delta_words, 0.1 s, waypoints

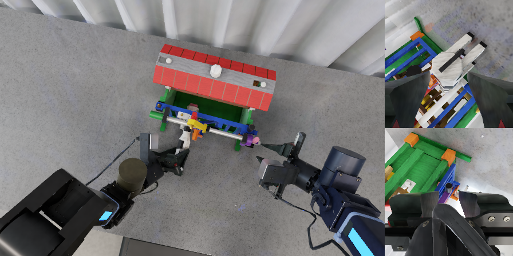R 181 641 75, -60 61 52, -23 49 -84, 34. L -31 715 84, 67 49 55, -67 72 18, 52. Camera 768, 1 98 21, 100 -1 0

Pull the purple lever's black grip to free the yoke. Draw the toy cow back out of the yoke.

R left 8 down 6 away 7 cw 1 open 1 L right 0 cw 1 open 1
